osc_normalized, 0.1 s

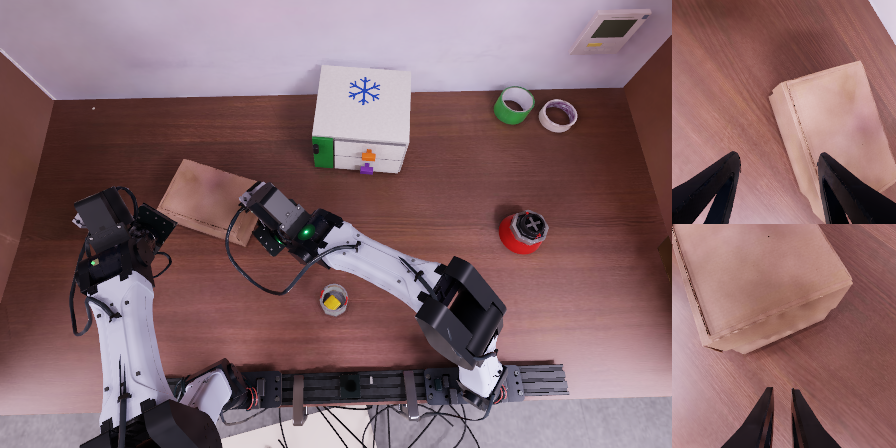R 330 171 126, 42 46 -78, 71 -70 -3, 14. L 304 387 187, 56 22 -80, 72 -61 34, 50. Camera 29 34 894, 36 -1 -93, -2 -100 0

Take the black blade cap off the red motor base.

[0.005, -0.041, 0.005, -0.002, 0.006, -0.023, 0.68, -0.003, -0.027, 0.006, -0.020, -0.016, -0.026, -0.09]
